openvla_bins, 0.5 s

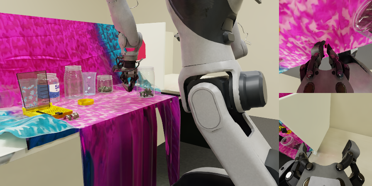R 237 -371 1605, -93 23 28, 25 -15 96, 121. L -51 -17 1213, -4 96 27, 88 -9 46, 5. Camera 274, 0 -98 -19

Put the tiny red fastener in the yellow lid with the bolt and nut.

128 128 128 128 128 128 255 76 129 120 121 193 137 0
